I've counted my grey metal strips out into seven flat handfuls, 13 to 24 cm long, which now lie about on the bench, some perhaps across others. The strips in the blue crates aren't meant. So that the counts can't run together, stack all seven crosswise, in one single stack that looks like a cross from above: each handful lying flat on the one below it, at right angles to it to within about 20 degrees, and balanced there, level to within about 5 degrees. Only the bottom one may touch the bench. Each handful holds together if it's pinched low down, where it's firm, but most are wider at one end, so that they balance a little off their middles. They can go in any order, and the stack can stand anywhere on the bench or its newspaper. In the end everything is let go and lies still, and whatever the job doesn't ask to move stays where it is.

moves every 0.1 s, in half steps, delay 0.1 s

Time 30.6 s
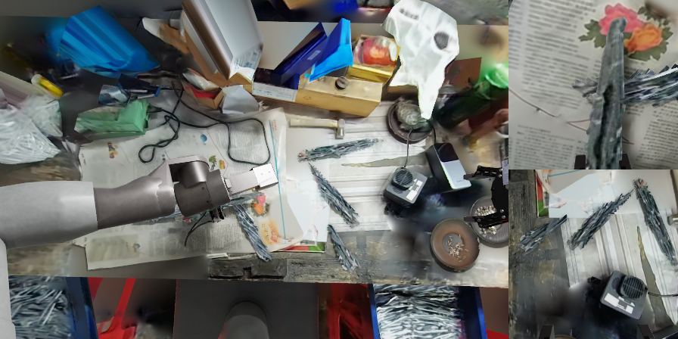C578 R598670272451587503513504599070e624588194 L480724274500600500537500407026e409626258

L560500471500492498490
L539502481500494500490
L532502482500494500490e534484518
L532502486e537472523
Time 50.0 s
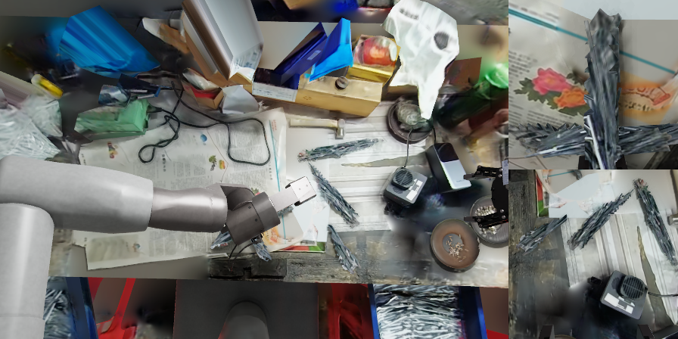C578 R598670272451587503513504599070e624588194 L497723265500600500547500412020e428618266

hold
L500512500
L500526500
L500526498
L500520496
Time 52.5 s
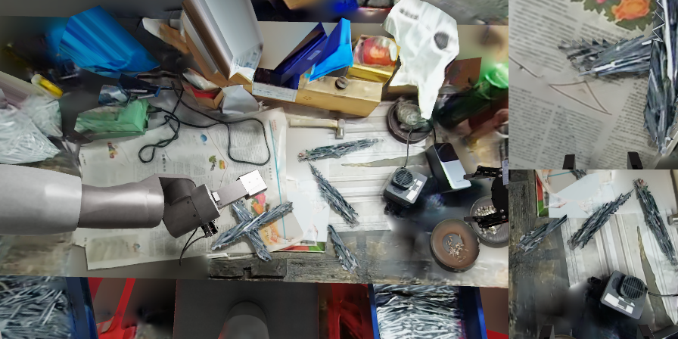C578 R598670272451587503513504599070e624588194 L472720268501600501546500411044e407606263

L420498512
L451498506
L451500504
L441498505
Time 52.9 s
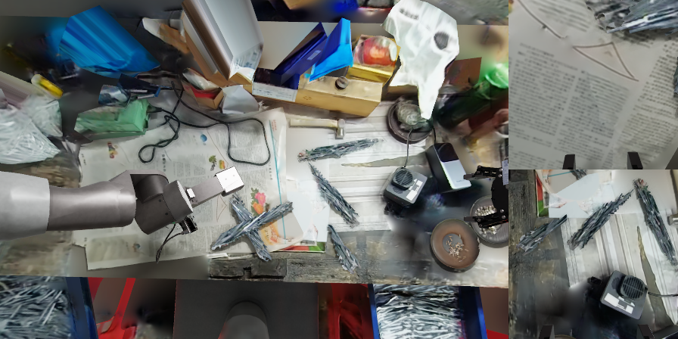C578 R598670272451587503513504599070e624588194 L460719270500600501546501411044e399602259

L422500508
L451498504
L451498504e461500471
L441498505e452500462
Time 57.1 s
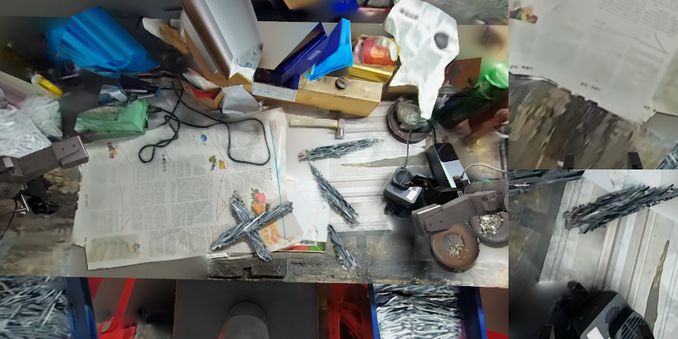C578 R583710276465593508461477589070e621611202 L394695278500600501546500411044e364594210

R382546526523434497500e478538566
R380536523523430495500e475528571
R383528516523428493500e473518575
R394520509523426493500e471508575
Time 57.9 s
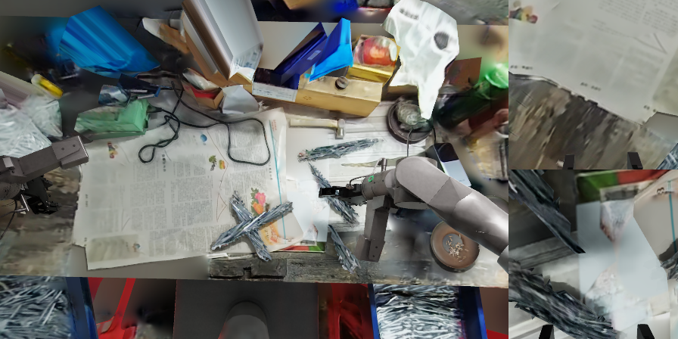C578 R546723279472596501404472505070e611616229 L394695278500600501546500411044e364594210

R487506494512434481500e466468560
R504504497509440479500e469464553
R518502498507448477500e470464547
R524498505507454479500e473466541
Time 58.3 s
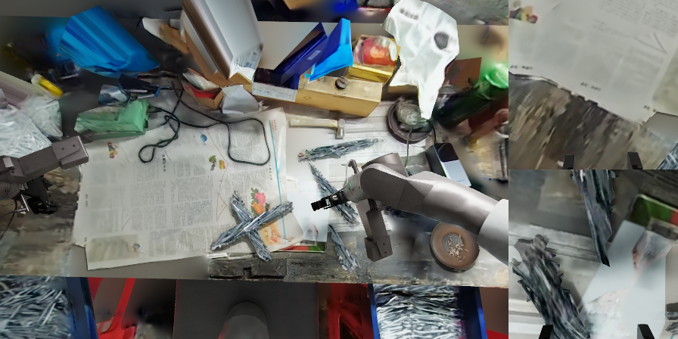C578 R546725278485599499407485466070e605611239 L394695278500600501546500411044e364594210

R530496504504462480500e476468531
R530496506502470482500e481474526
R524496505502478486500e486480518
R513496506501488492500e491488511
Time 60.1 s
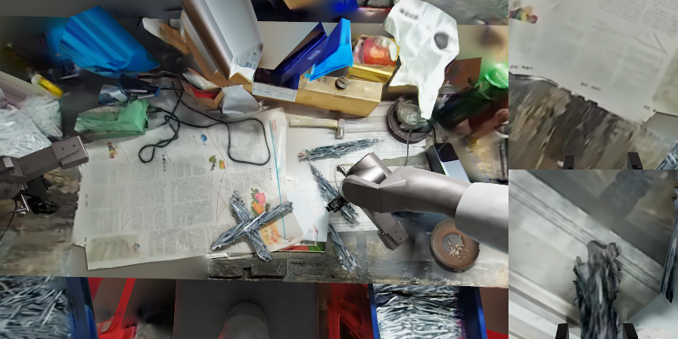C578 R553731279501600500420500440046e598608247 L394695278500600501546500411044e364594210

R498506500
R502506500500502500460
R502504500500502500460
R502504500500500500467
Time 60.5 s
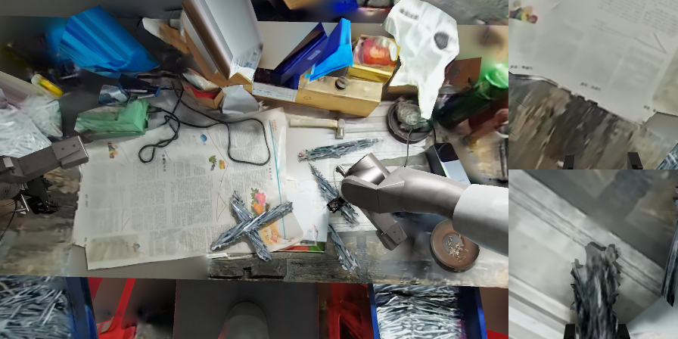C578 R553732279500600499420500440029e598610247 L394695278500600501546500411044e364594210

R500502500500500500476
R500490500500500500476
R500478500500500500476
R500470500
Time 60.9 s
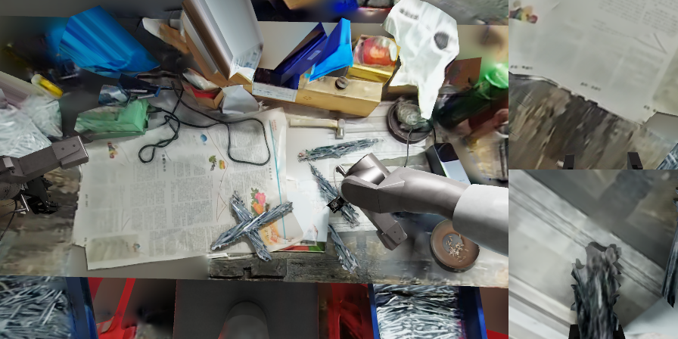C578 R553732279501600499420500440026e598609247 L394695278500600501546500411044e364594210

R500470502
R498470502
R498468502
R500466504
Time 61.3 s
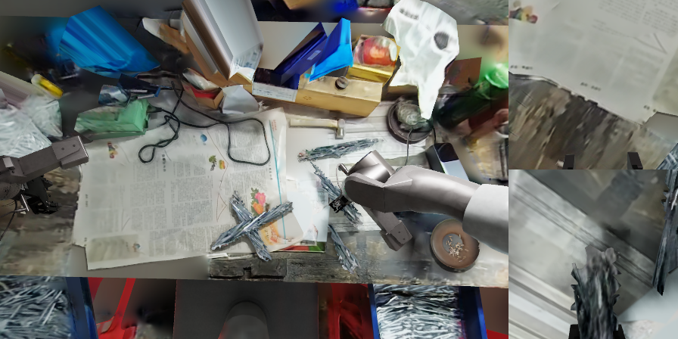C578 R553726278501600499420500440026e600606246 L394695278500600501546500411044e364594210

R500466504
R500472504
R498484502
R498494502
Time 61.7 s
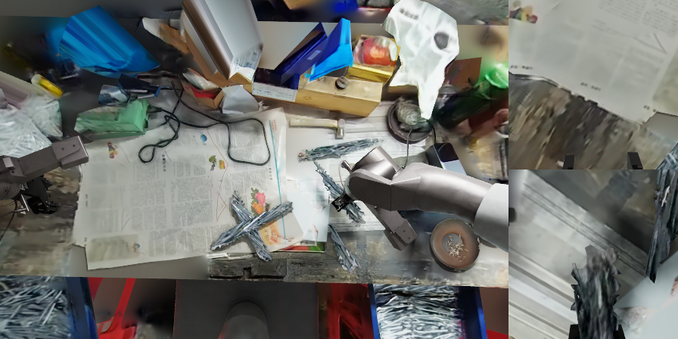C578 R553721279501600499420500440026e602604245 L394695278500600501546500411044e364594210

hold
hold
R488500502e496500503
R457500507503502504490e482502518
R414502507505502507490e459504535
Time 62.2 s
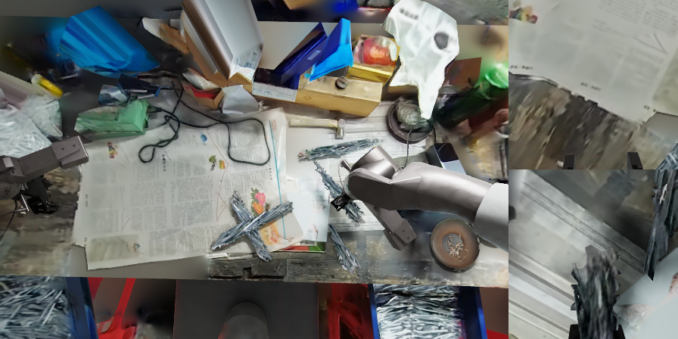C578 R551721279500600500419500441026e600604246 L394695278500600501546500411044e364594210

R381504503503502508490e438508549
R358504492503502508490e420510557
R353504482503506504490e407510555
R355504464500506502490e397510552
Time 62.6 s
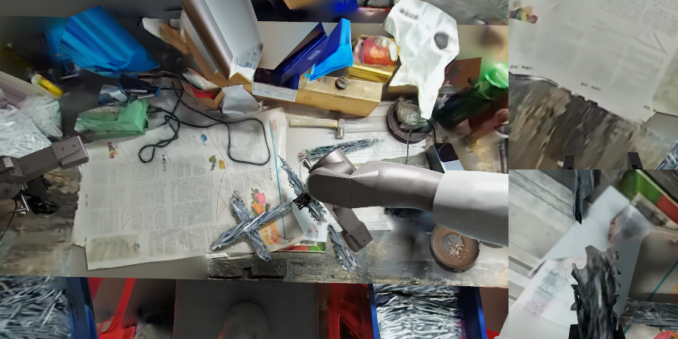C578 R527721279495600503417497445026e588605254 L394695278500600501546500411044e364594210

R369504449496506498490e396510543
R390502444497508494490e399510532
R412500443497508492490e412508523
R438500448497504494490e432504514
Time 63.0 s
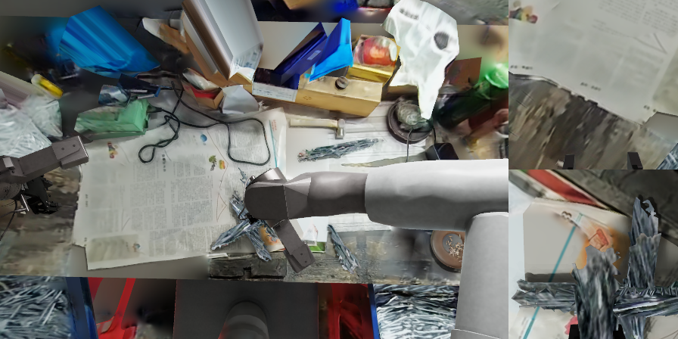C578 R501721268498600501413499452026e568607262 L394695278500600501546500411044e364594210

R464502465497502496490e457502507
R488502486e482502502
hold
hold
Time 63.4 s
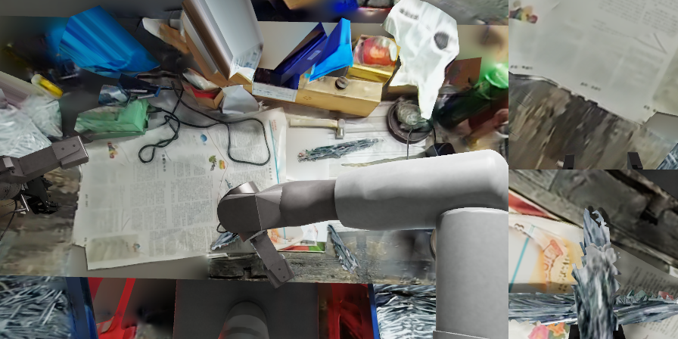C578 R497721264500600499412500452026e561607264 L394695278500600501546500411044e364594210

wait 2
R500510500
R500520498
R500520496
R500516496
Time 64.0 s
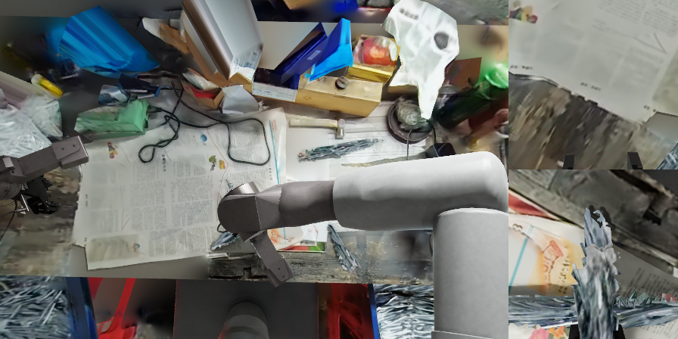C578 R497723264500600499412500452026e561609264 L394695278500600501546500411044e364594210

R500514498e507524495
R500512498e509526493
R499510494
R500506498500500500514
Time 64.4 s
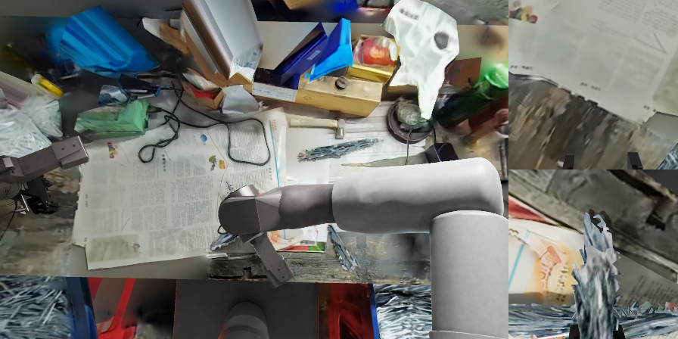C578 R497726263500600499412500452026e561612263 L394695278500600501546500411044e364594210

R502502500500500500510
R502500502500500500508
hold
hold
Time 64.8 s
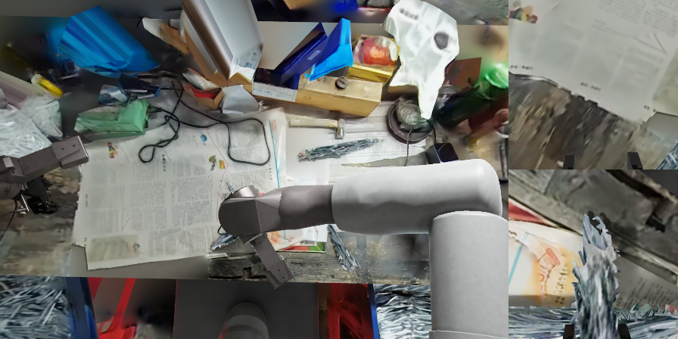C578 R497726263500600499412500452034e562613263 L394695278500600501546500411044e364594210

hold
R500488500500500500507
R500476500500500500507
R498468500500500500505
R500468500
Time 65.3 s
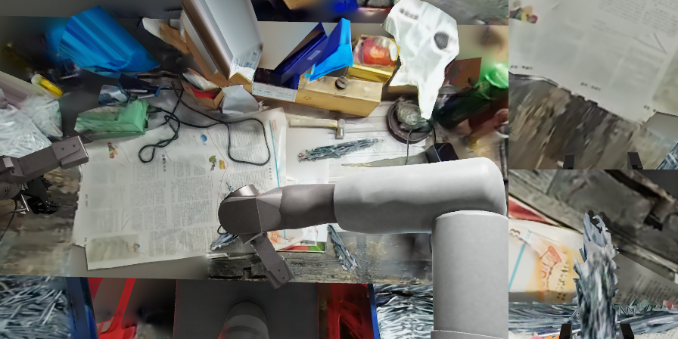C578 R497724263501600499412500452040e562611263 L394695278500600501546500411044e364594210

R500468500
R500480500
R498492502
Re506508497
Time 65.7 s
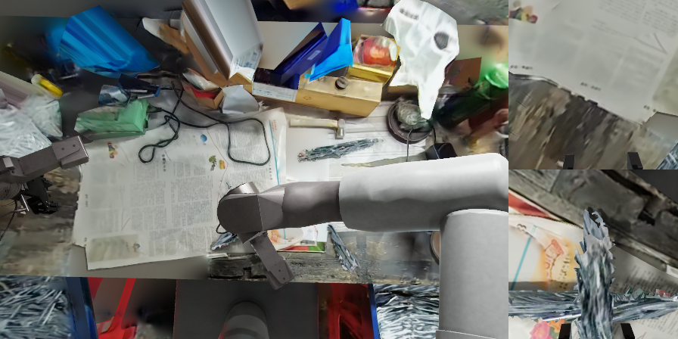C578 R497719264501600499412500452041e563608263 L394695278500600501546500411044e364594210

Re506508497
hold
hold
R501500506500508502500e506502499
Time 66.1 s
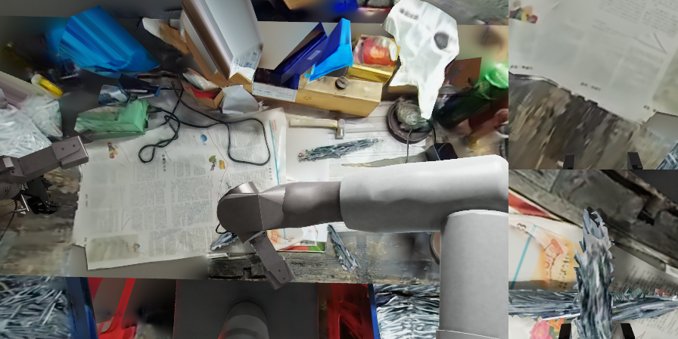C578 R497719264500600499412500452041e564609263 L394695278500600501546500411044e364594210

R507502527500528502500e514504498
R517506559500554504500e525504495
R531508589499578506500e533506490
R553508611501596504500e544508487
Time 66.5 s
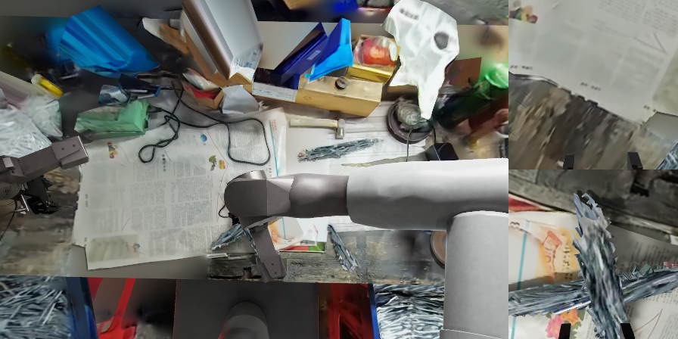C578 R499720271498600499403498478041e567610262 L394695278500600501546500411044e364594210

R579508627502610502500e548510484
R605508628500618502500e551508482
R628508621498620500500e551508480
R642506602497614496500e547508480
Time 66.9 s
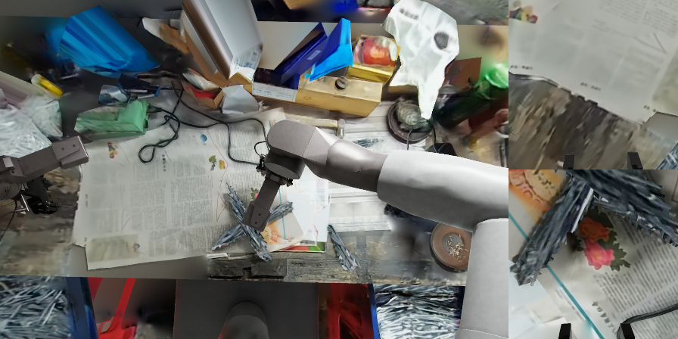C578 R515721295496600502416495554041e576611259 L394695278500600501546500411044e364594210

R641504578497604496500e543506479
R628504554497588496500e537506480
R603502533496566498500e528504483
R563502514496540500500e517504490
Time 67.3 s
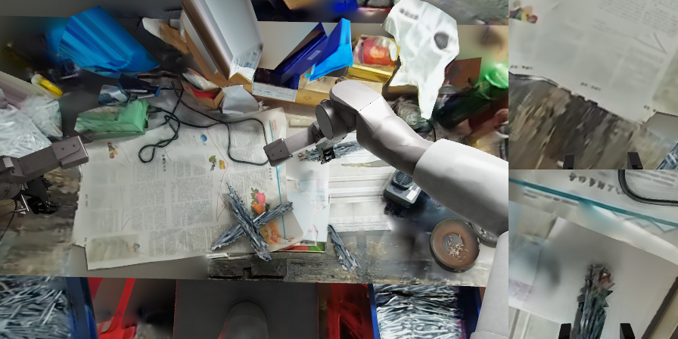C578 R541722310500600501470499595041e584612256 L394695278500600501546500411044e364594210

R526502505498516500500e507502495
hold
hold
R497500496
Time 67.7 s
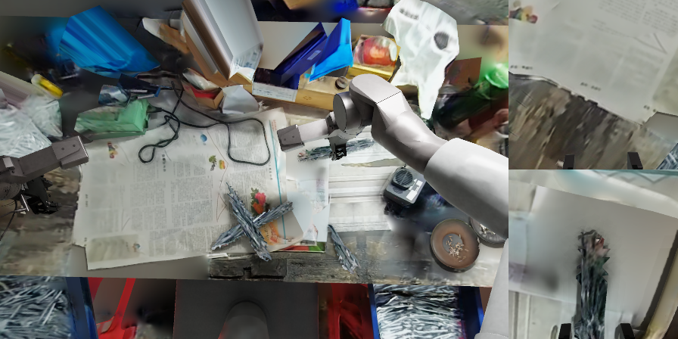C578 R547722311500600500482500598041e586612255 L394695278500600501546500411044e364594210

R497500496
hold
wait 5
R506512501
R510522501
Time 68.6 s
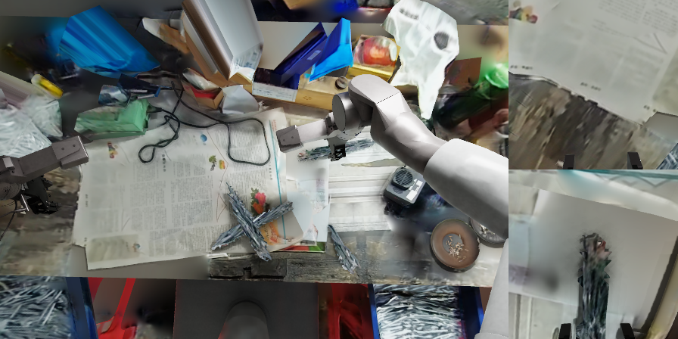C578 R546722311500600500482500598041e585612255 L394695278500600501546500411044e364594210

R512530503
R510530503
R508522501
R506522501
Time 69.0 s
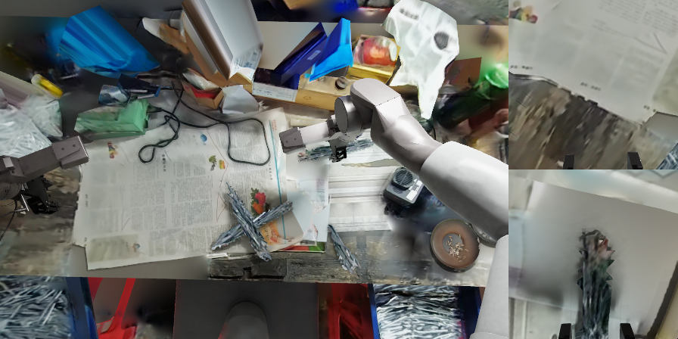C578 R548727311499600500482500598041e584615255 L394695278500600501546500411044e364594210

R502526502
R500520500
R500514500
R500512502
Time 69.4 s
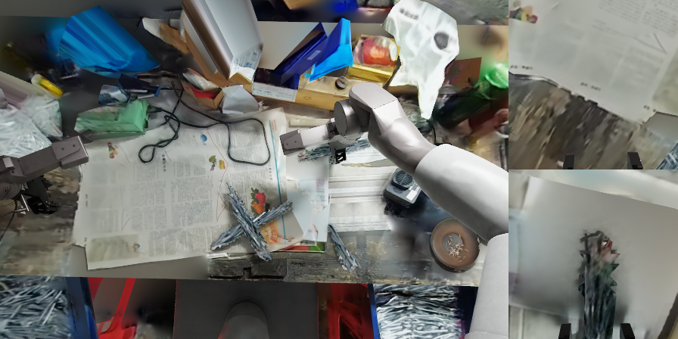C578 R549731311499600499482500598041e583617255 L394695278500600501546500411044e364594210

R502512502
R500510500
R500506502500500498460
R500506502500500500460
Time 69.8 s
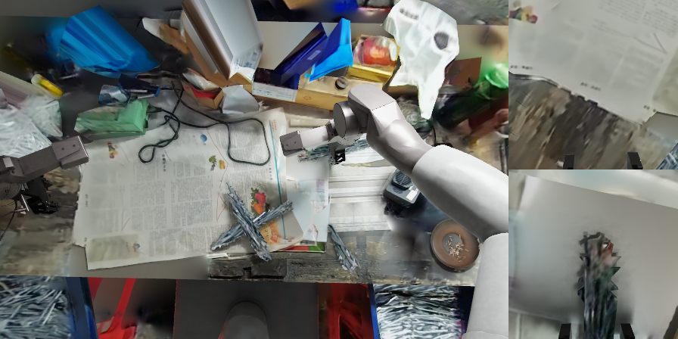C578 R549732311500600500482500598035e582618255 L394695278500600501546500411044e364594210

R502504500500500500472
R502504500500500500479
R502492500500500500479
R502478500500500498479
